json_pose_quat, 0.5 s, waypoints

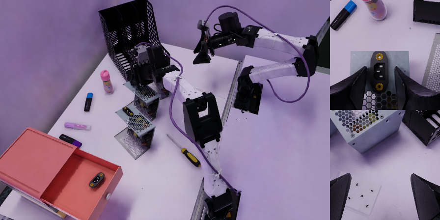R 266 -278 188, 87 28 -40, 24 -96 -13, 82. L 469 -64 162, 83 -24 -51, -41 -88 -24, 37. Camera 84 595 942, 21 -57 -80, -94 -35 0
{"right": {"position": [0.266, -0.278, 0.188], "rotation": [0.123, -0.834, -0.068, -0.533], "gripper": 0.082}, "left": {"position": [0.469, -0.064, 0.162], "rotation": [0.001, 0.834, -0.242, 0.496], "gripper": 0.037}}

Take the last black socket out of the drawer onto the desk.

{"left": {"position": [0.436, 0.024, 0.248], "rotation": [-0.040, 0.874, -0.134, 0.466], "gripper": 0.038}}
